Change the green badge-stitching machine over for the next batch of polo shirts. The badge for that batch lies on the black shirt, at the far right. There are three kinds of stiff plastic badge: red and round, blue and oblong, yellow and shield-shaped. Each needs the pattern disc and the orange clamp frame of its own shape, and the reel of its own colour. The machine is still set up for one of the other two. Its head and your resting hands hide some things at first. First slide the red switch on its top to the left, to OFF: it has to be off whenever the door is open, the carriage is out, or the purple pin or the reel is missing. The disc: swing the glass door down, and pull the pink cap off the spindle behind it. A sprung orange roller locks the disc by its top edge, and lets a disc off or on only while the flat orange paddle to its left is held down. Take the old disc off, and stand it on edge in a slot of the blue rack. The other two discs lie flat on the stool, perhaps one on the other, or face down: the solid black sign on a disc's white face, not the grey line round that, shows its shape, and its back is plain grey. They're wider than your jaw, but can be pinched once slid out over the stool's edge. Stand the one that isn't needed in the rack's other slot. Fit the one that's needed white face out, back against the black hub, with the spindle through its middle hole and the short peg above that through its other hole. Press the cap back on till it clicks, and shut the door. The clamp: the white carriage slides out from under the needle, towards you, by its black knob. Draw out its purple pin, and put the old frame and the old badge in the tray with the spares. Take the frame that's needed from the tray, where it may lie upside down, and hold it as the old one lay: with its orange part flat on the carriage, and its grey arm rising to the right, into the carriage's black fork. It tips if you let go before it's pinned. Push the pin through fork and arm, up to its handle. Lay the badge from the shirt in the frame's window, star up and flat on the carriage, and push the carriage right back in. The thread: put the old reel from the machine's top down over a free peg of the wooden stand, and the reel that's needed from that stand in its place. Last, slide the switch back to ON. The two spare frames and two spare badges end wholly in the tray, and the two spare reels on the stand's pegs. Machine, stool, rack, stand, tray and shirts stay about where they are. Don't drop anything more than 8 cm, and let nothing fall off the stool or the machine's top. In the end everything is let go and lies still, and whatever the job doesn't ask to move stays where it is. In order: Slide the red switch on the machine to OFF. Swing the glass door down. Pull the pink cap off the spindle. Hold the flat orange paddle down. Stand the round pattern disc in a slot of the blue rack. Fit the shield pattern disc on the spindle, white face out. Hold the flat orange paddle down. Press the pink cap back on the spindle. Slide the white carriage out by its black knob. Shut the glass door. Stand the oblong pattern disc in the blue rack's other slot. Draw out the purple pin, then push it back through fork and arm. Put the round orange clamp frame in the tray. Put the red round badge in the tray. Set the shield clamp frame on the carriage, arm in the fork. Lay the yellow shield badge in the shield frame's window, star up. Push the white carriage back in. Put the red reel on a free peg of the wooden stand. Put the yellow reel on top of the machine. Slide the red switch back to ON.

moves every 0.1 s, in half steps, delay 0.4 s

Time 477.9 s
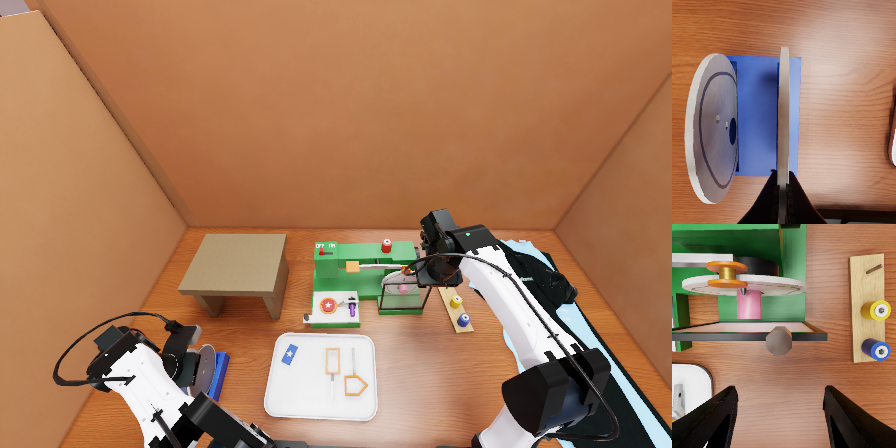C546 R556656347499596527600501501049 L405677299501597525600499500004

L501516498
L501516498501500502497
L501510498
L501504498
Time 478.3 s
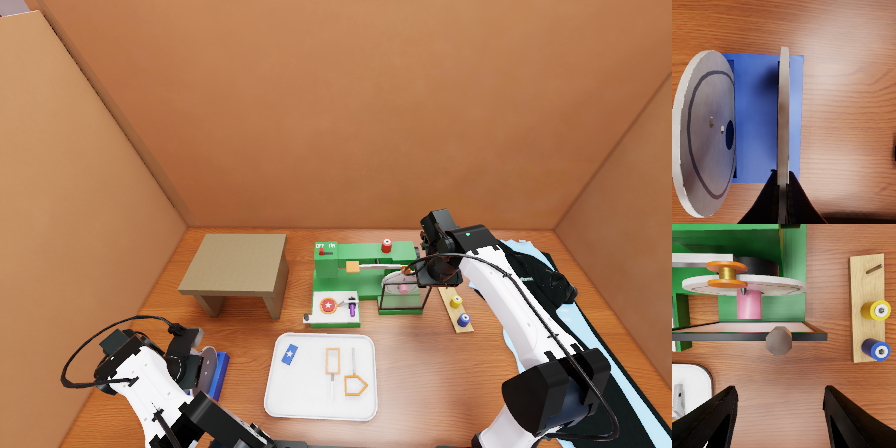C546 R556656347499596526600501501049 L405681299500597525600500500004

hold
hold
hold
L499500498500500500527
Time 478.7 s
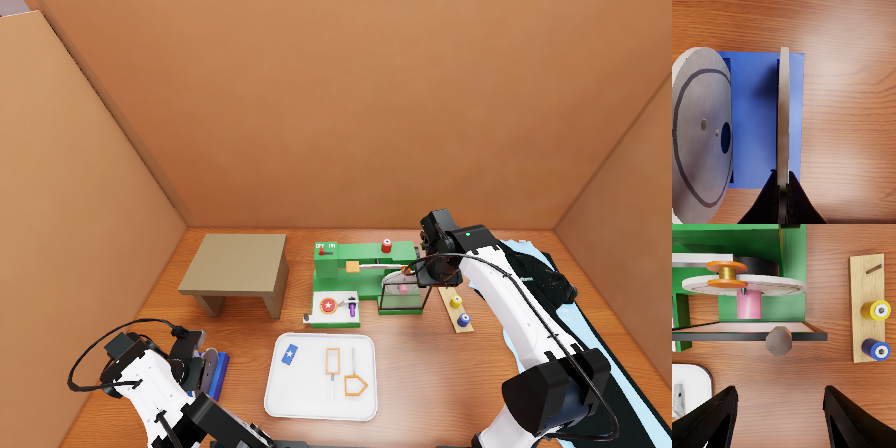C546 R556656347499596526600501501049 L406683299500597526600500500004

L499500498500500500527
L500500500500500500517
hold
L495472497501500502500
L490442495501500504500
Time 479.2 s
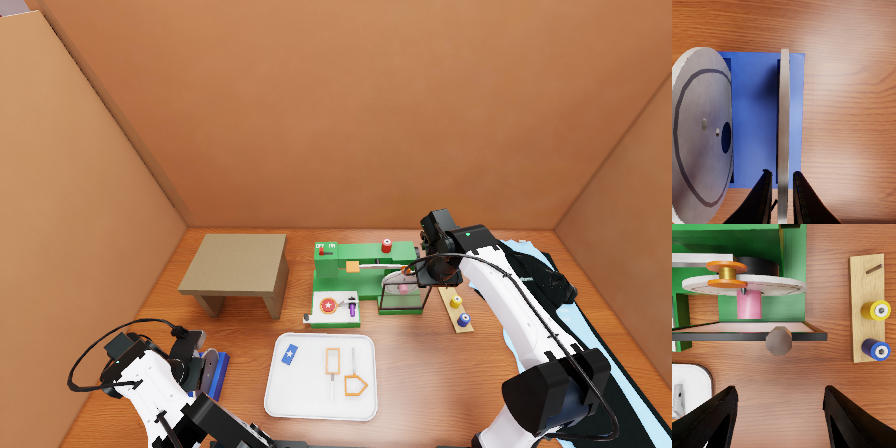C546 R556656347499596526600501501049 L406683299499597526600501500021

L484428496504500507500
L490426507508506512500
L509436508504510507500
L537464514501520502500
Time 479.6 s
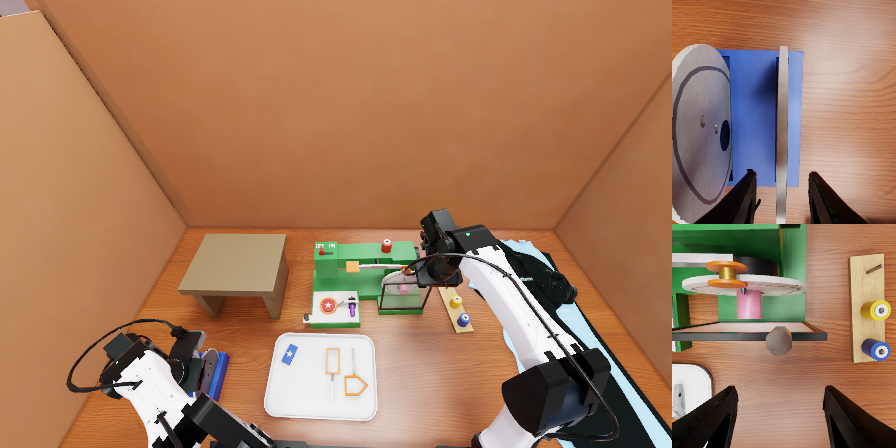C546 R556656347499596526600501501049 L406682298501597525600499500030

L557488523500528500500
L550498521499524498500
L557504525499526498494
L567502537500532500494
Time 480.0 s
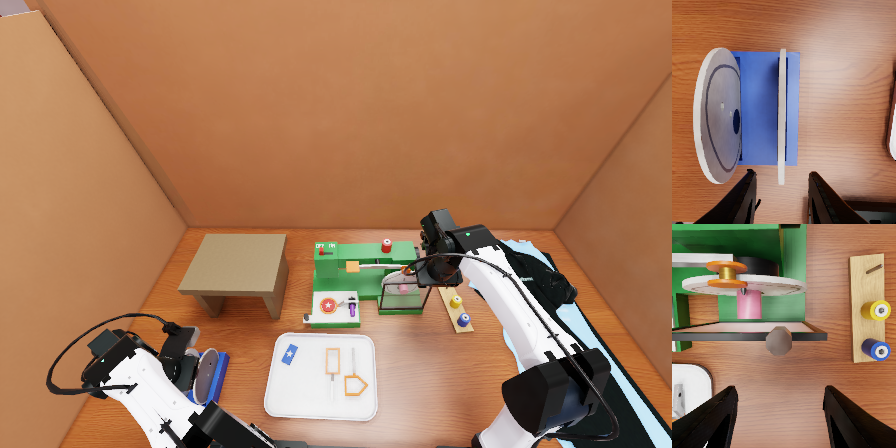C546 R556656347499596526600501501049 L407673297499597526600502498030

L560500533501528502500
L560502533501526502500
L563506536501528502500
L557508531499524502500
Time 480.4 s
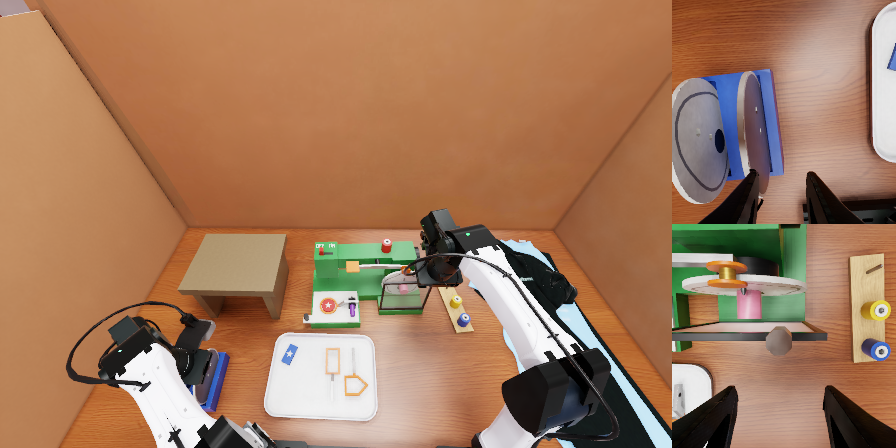C546 R556656347499596526600501501049 L415671302501596527598503483026

L557512531499524502500
L562516534497526503500
L557516529497522503500
L558518529497522503500
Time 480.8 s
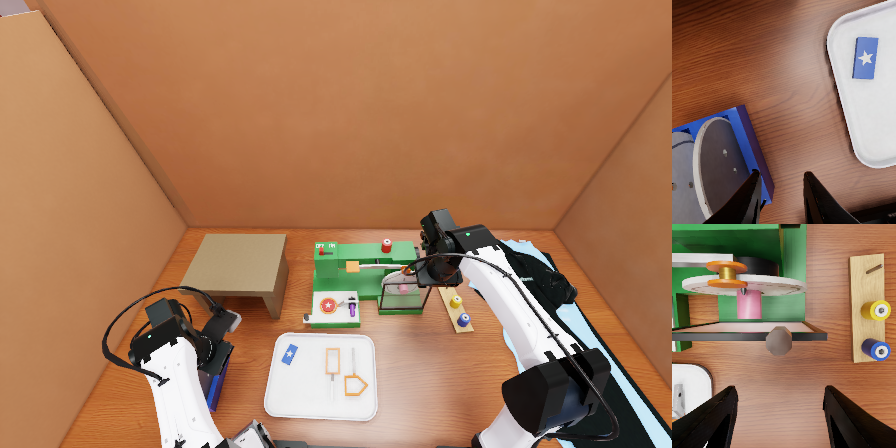C546 R556656347499596526600501501049 L425671308505596529593506463024

L561524532495524504500
L557524529494522502500
R490510495506502505495 L558526529493522504500
R480518487514504511495 L562526534495524506500
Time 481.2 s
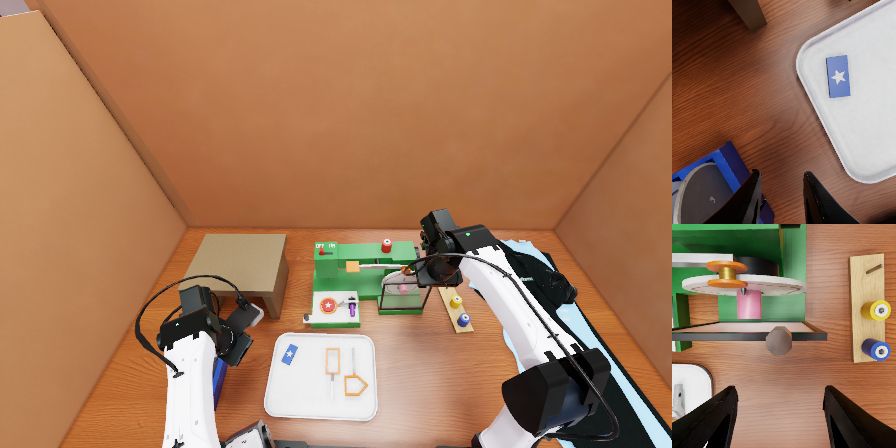C546 R556656347499596526600501501049 L435672315508595529585509448024

R478518481514504511500 L559526531495522504500
R472518475517508514487 L554518534497520505500
R467524479522510517487 L555510544502522506500
R465532473522512519494 L559500553506524507500
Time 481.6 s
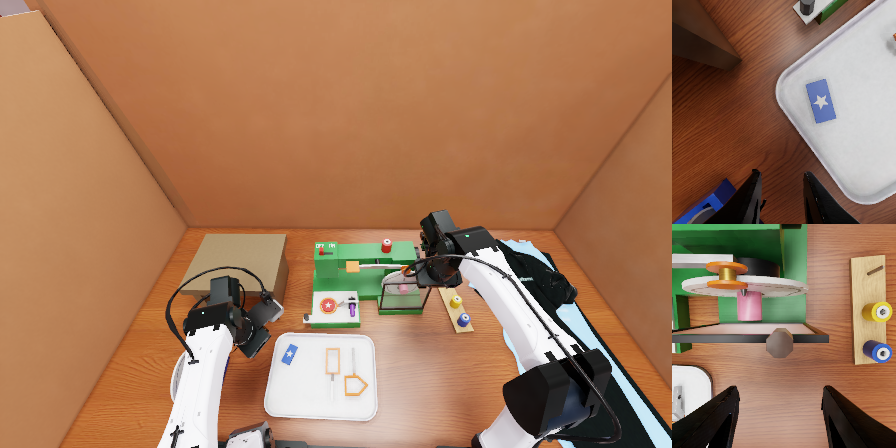C546 R556658347498596528600501501046 L446675321511595529574511434024

R461536472521514521500 L564500556506526507500
R457538475523514520500 L569504557506528507500
R460536478518514520500 L562510548502526506500
R461538480518516520500 L564514546502528508500
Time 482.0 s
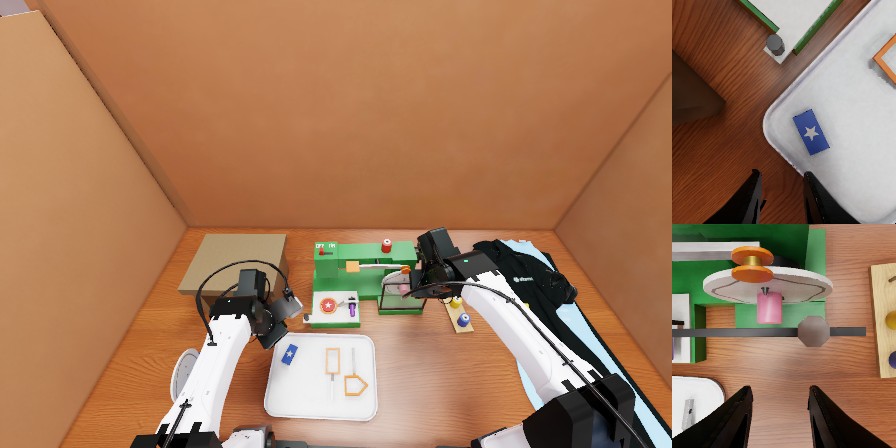C546 R551662345492591540600508500033 L456678327514595528563513423024

R461538487522518519500 L567512549504530507500
R465536487519518515500 L564510548504530507500
R468542489519520515500 L566512547504532507500
R465542494522520517500 L571512550505534509500
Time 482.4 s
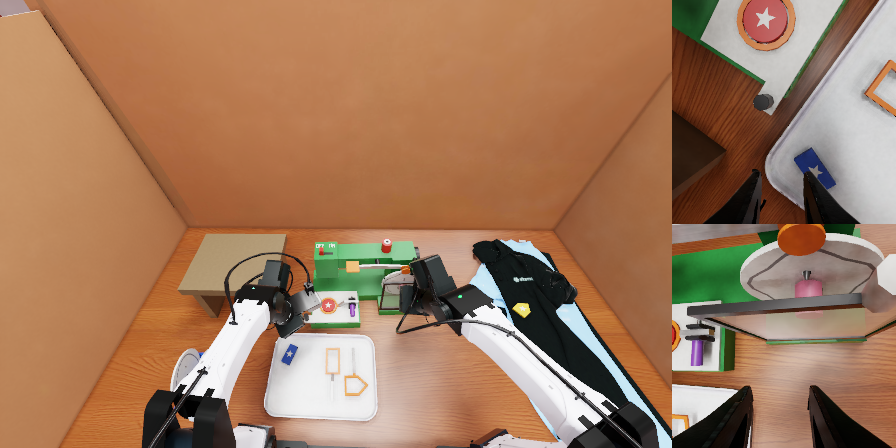C546 R542668341483583553598520500033 L467680334517595527550515415024

R469542493519520515500 L568512547504532507500
R469546494519522515500 L570512546506532507500
R464550498523522516500 L572512548506534507500
R474554497515522510500 L565508543506532507500
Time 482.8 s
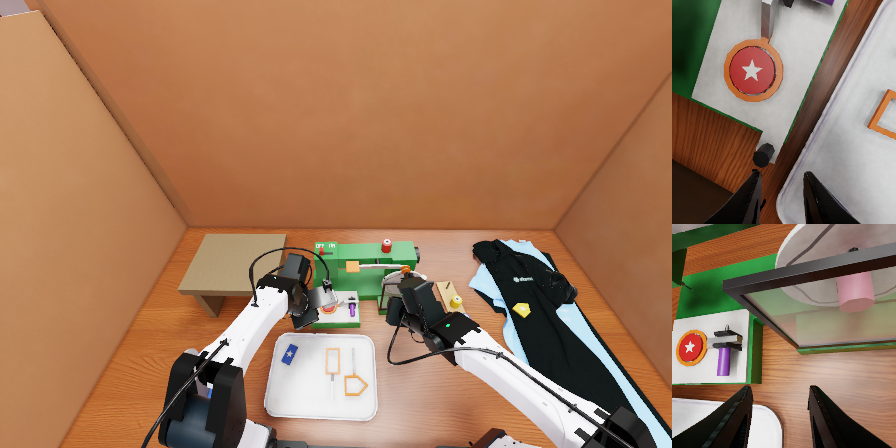C546 R533674339476572565595531500033 L477684341519595525535517408024

R475568493514522511500 L563510538504532507500
R466562497523524514500 L563510538502532508500
R478556496515520510500 L552508528502526506500
R487564491512522507500 L538516524497518505500
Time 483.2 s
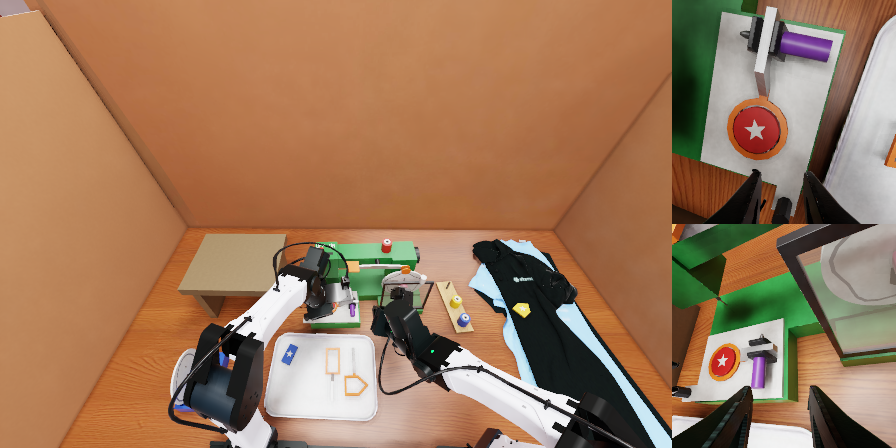C546 R523678339471558576590543502033 L488686347521595523519519404024

R485550498520522511500 L527518521495512504500
R482552495517520508500 L528518523495508504500
R492550500511520503500 L519522515492506502500
R495532510510518505500 L512524511490502503500
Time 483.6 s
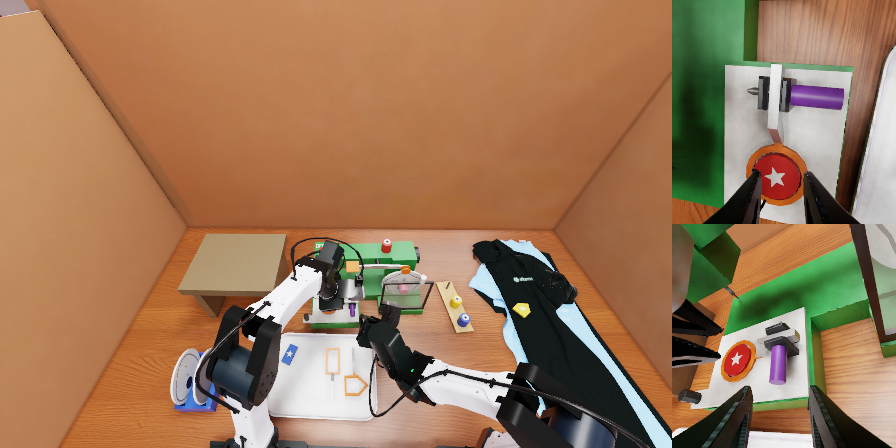C546 R514686338470545584586551503033 L495688352522595521505520402024

R492520515510516505500 L507524508490502501500
R494512514507512504500 L504520507492500500500
R493506519505510503500 L508512506
R496502522504508501500 L508506506
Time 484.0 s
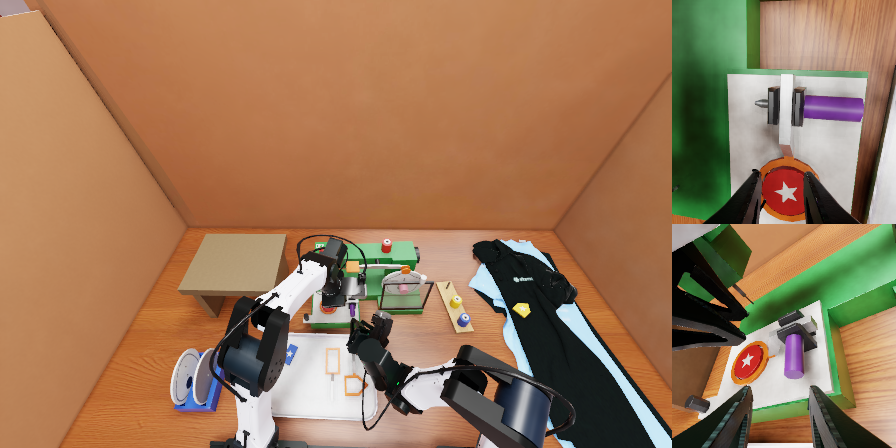C546 R508691337471534590582558505033 L497691355521596518502518402024

R497504526502506501500 L508504506
R500506527502506501500 L507504504
R500506529502506501500 L507504504
R503506530502506499500 L507504504
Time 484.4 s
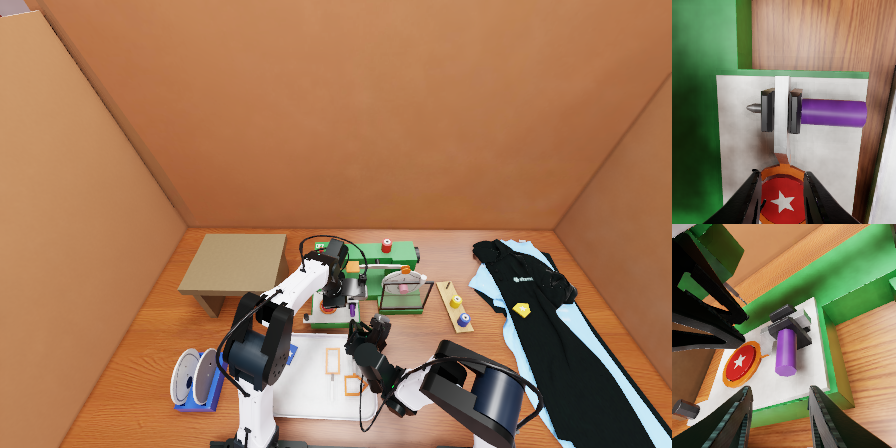C546 R508694338474531591581558503033 L497693355520597515501515401024

R501504525 L505504503
R500502521
R499500519
R501500518
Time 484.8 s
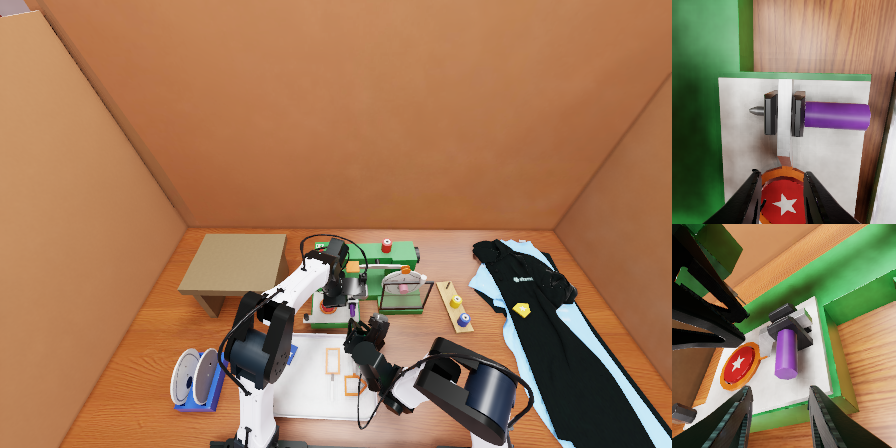C546 R507695339475531592581558503033 L498693356520597514501514401024

R501500518
R501500516
R500500513
R500500506
R502500506
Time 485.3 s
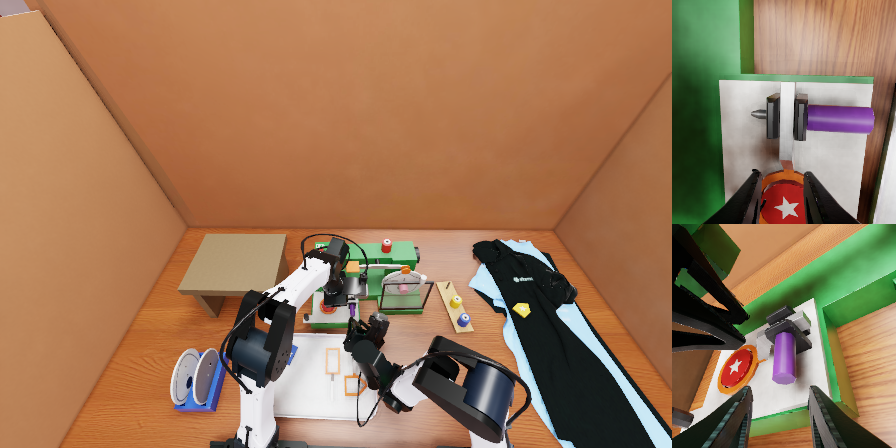C546 R507695340475531592581558502033 L498693356520597514501514401024

hold
hold
hold
hold
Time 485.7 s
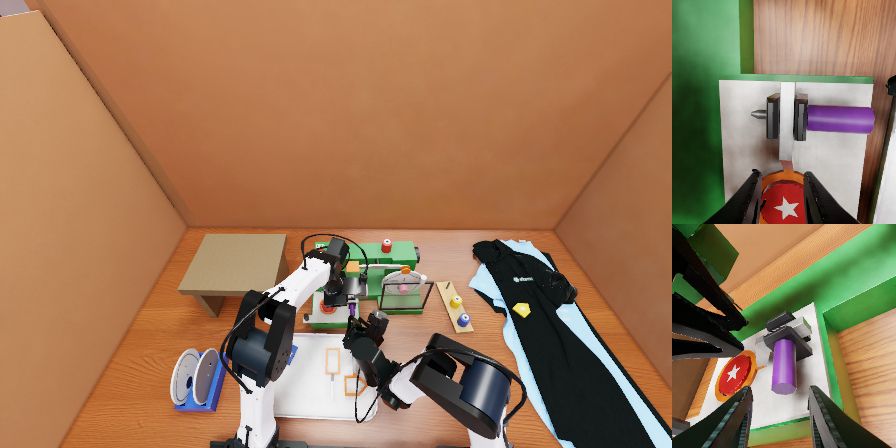C546 R507696342476531592581558502033 L498693356520597514501514401024

R495502512 L502506499496500501500
R493506525 L504512499492500500500
R491510534 L504516501489500499500
R490514536 L506518500489500499500
R492510521 L510516499489502497500
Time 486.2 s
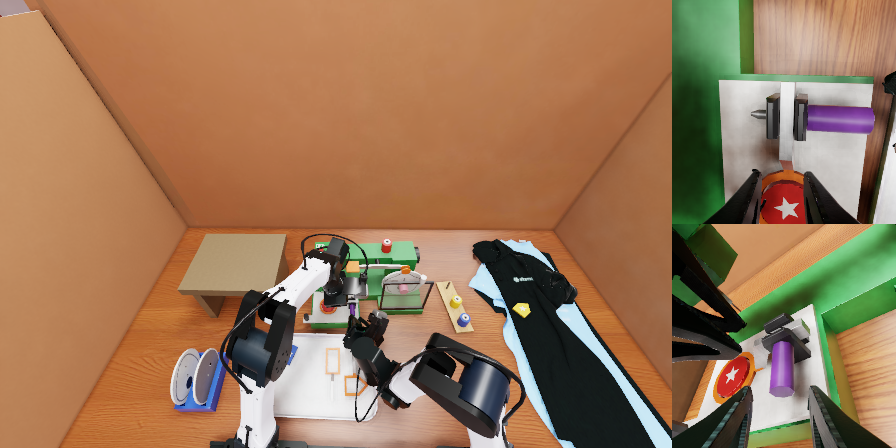C546 R507696342477531592582558502033 L498694356520597513501513401024

R494506508 L510516499489502497500
R496502499 L508510500493500498500
R496500499 L504504501
hold
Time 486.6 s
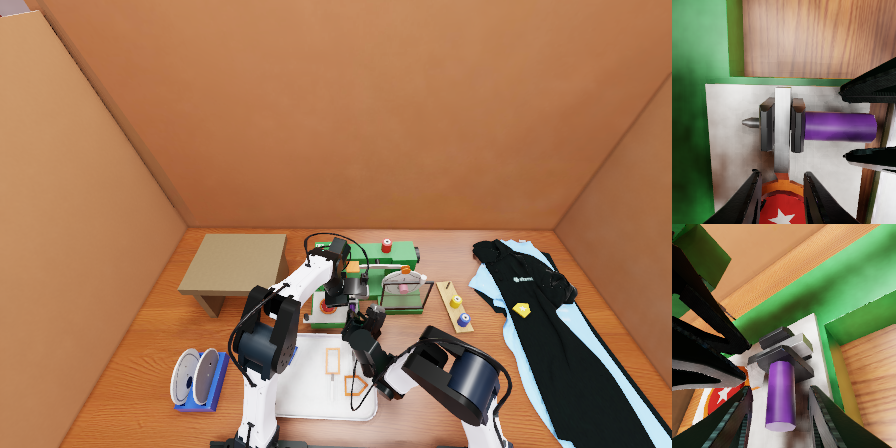C546 R506697348478530593582558500033 L499696356520598507500507400024

hold
hold
hold
hold
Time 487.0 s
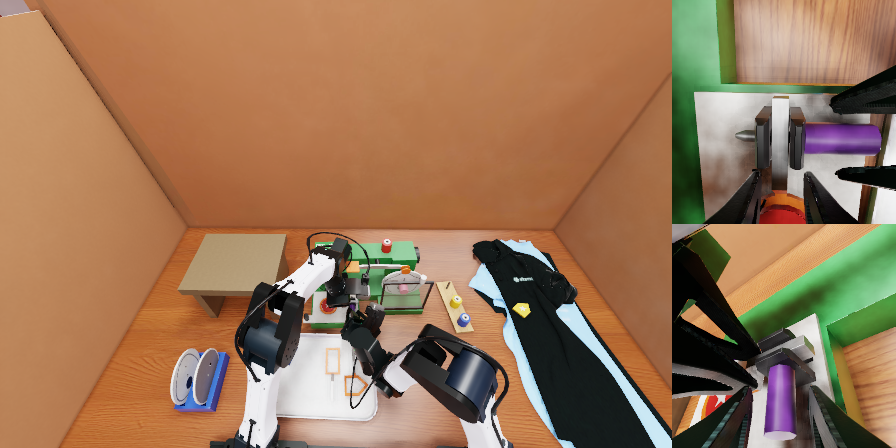C546 R506698349477530593582558501033 L500698356520598503500503400024

hold
hold
hold
R501502502500500500474 L500502500500500500476
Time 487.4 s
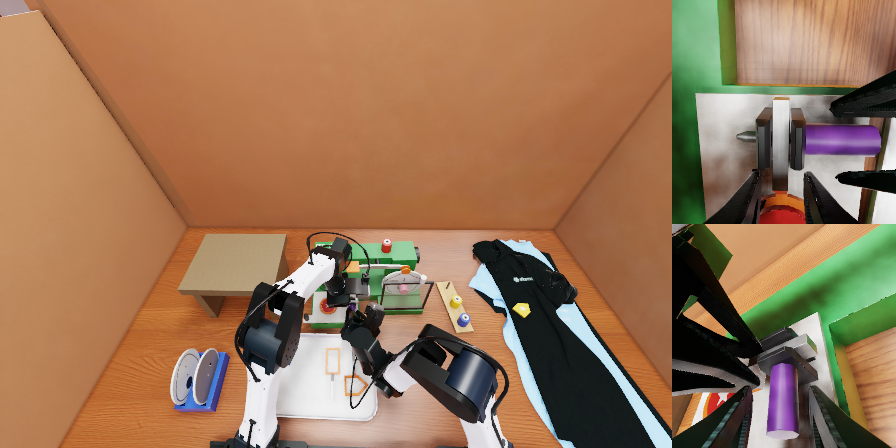C546 R505698349477530592581558502033 L500698356521598503500503400024

R499502504500500500474 L500504500498500501476
R501502502500500500490 L499504498498500501494
R499500502500500500493 L501504498498500501494
R499500502500500500493 L499504498500500500494
R499500502501500502493
R500498479 L499504498
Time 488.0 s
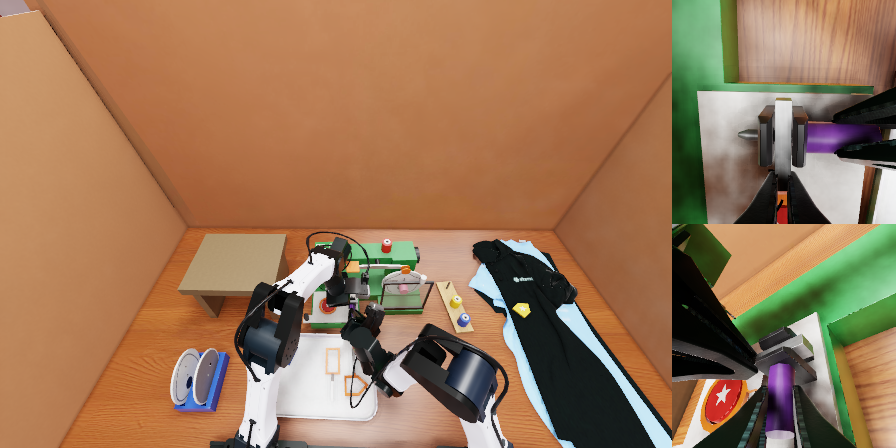C546 R506698349477531592582558501015 L500698356520598503501503400007

R502498456500498500490 L499504498
R506500442 L499506498
R507500433 L499508498
R511498430 L499508498
R513496430 L498508494
R523494431 L498508494
R538488437498502501490 L496508495
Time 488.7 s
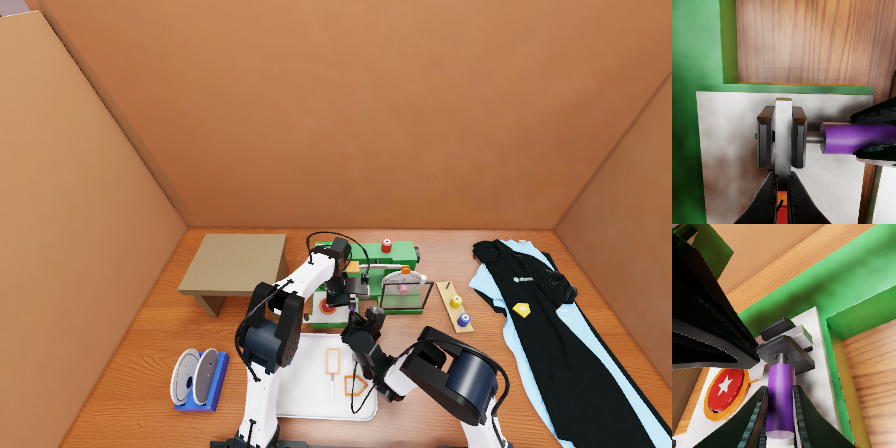C546 R506698345477530592582557502015 L500698356521598503501503400007

R562474448499506502490 L498490499502500499494
R577464457501506502490 L500470500506500498494
R568470468501506502490 L500466500507500496494
R570474467 L501458502509500495494
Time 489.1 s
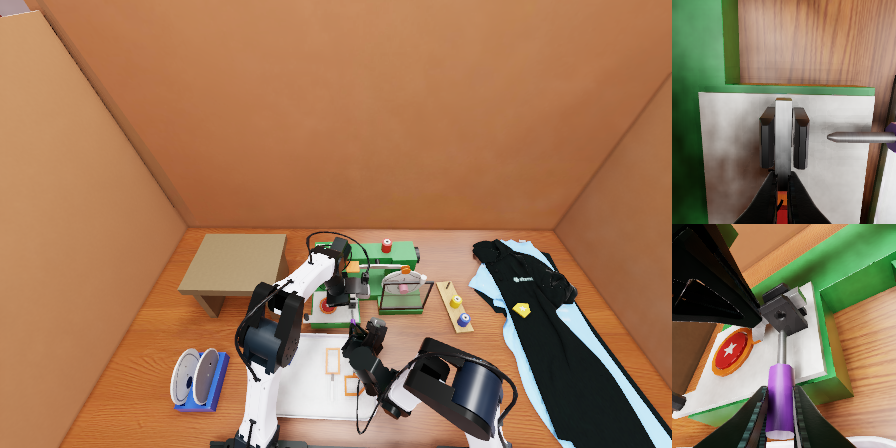C546 R507699336475532591583556503015 L500698356521598504501504400007

R580476466 L503450503513500494494
R584474465 L504444507513500494494
R583472463498502499490 L504450505513500494494
R584478459 L502458506510500497494
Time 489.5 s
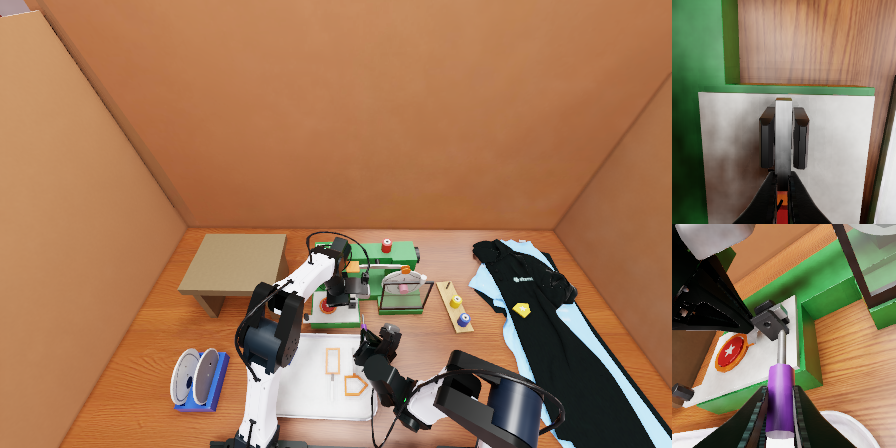C546 R515694331476532592582556503015 L500698356521598504501504400007

R576478461 L502460506510500497494
R561464472503498503490 L488472493510500499494
R548458480506496505490 L473484481511500503494
R531468485506496505490 L469478480516500504494
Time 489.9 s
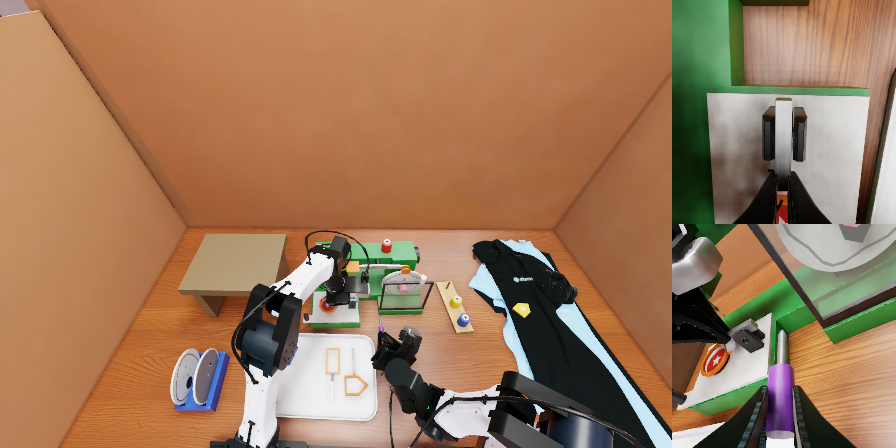C546 R528689326478533592583556499015 L500696356522597505501505400007

R515494487 L465472481517500508494
R509520487496496495490 L469470474514502506494
R509524489494498495490 L477472463510504507494
R511524488 L481476437504504505494
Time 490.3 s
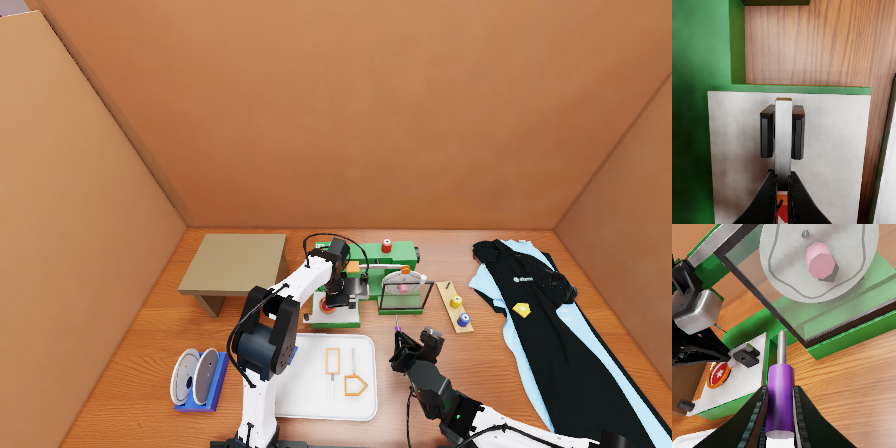C546 R537680323478530593581559501015 L499696356523597510501510401007

R511520488 L483482413499506504494
R510516491 L487494398495502506494
R507510494 L491490411499496504494
R503506497 L489486426503490503494
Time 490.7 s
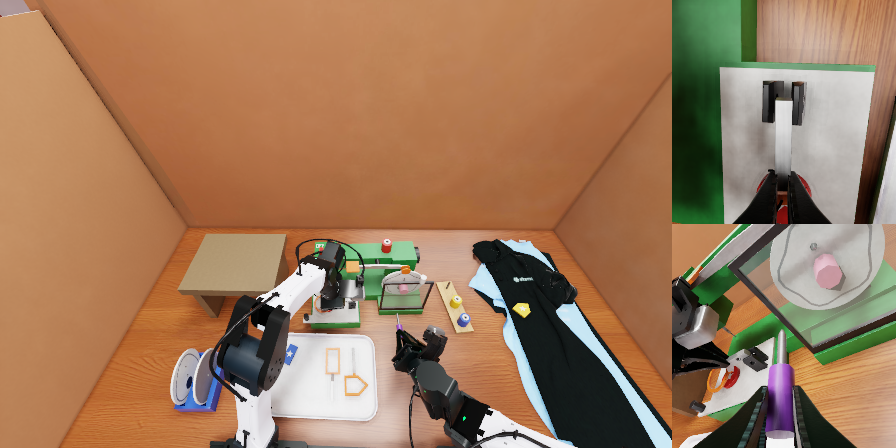C546 R537678323476529593581559502015 L495693354521596519503519402007

L482490432504486505494
L477494430502482506494
L475498428500480508494
L467500430498476509494
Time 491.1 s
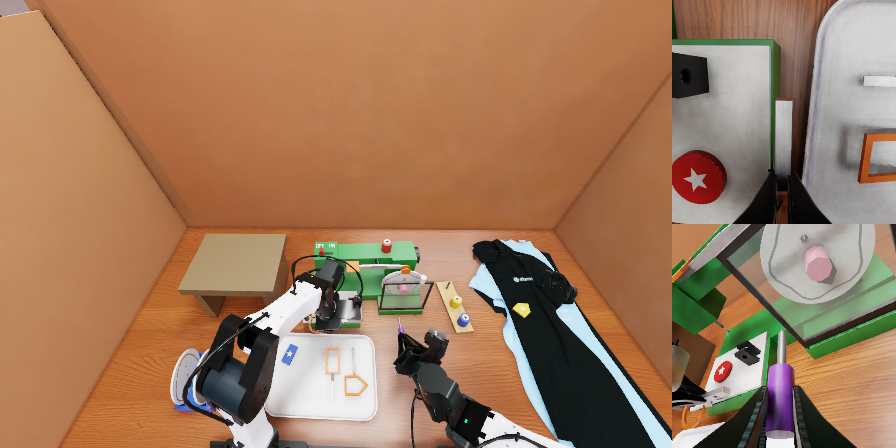C546 R538681322476531592582558502015 L492695337518598512501512401007

L459502433497474511494
L453504432495472512494
L443504440494468514494
L431504449494462514494
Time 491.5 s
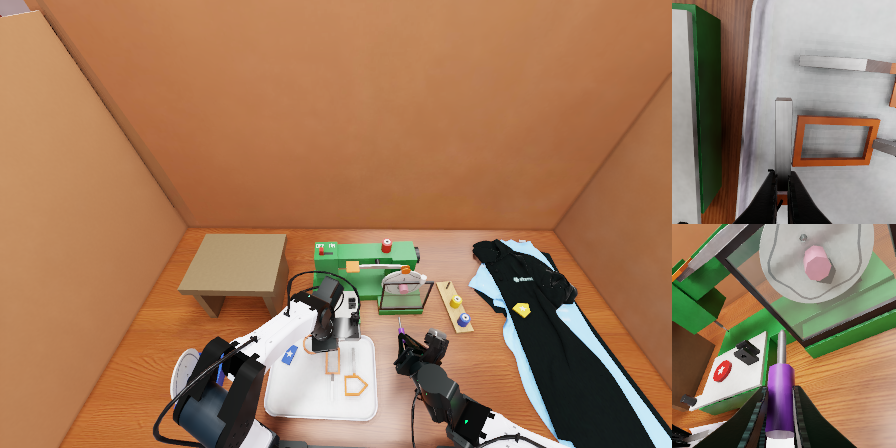C546 R538681322476531592582558502015 L489697324514598510508509401007

L443500471497468511494
L444500481495466512494
L442500481492462515494
L443506477489460518494
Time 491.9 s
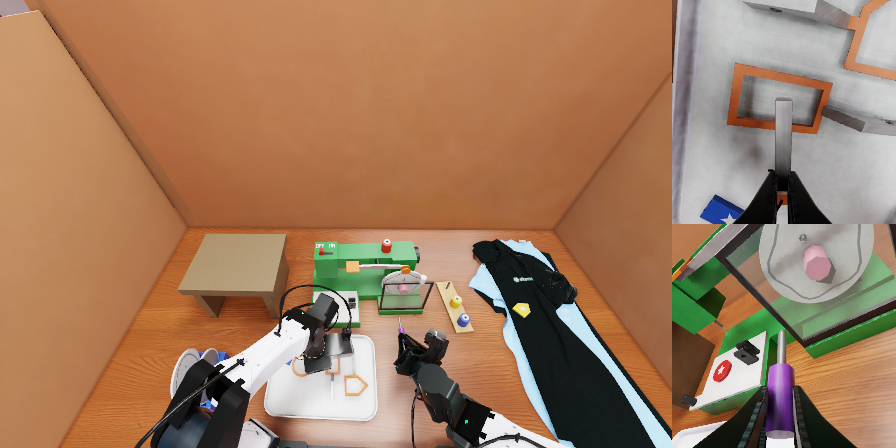C546 R538681322476531592582558502015 L481699312507600505522503402007

L449508475489462518494
L464520485494470514494
L475530493497480511494
L482532497498486509494
